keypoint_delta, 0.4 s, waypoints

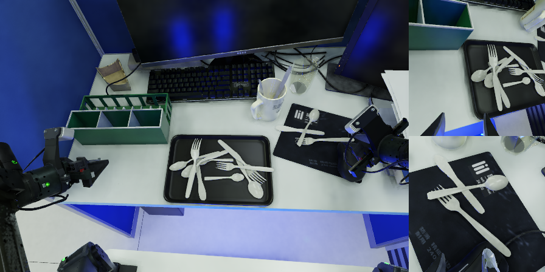R 314 602 312, -34 71 62, 77 -18 61, 28. L -281 516 236, 50 63 59, 86 -46 -24, 31. Camera 723, -8 87 49, 100 9 0

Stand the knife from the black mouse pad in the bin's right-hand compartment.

R490509588517540415484547432 L500501500498501500506498498
